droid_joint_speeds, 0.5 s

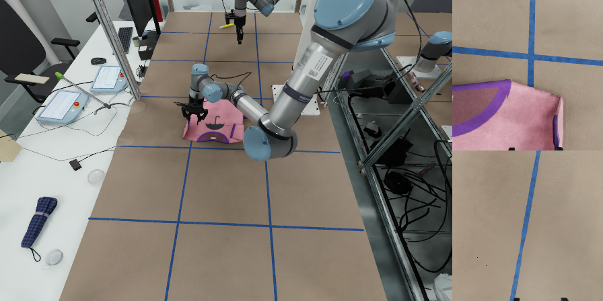R joints 41 -98 125 -81 117 48, 345 -435 141, 0 0 -100, 16 -99 0, 44. L joints -43 -125 -86 -95 -104 -149, 594 267 69, 21 15 -97, 98 0 21, 45. Camera 379 1116 1001, 3 -58 -81, -100 -3 -1

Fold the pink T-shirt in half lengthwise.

[0.00, 0.00, 0.00, 0.00, 0.00, 0.00, 0.50, -0.09, -0.32, 0.39, -0.06, -0.38, 0.15, 0.50]
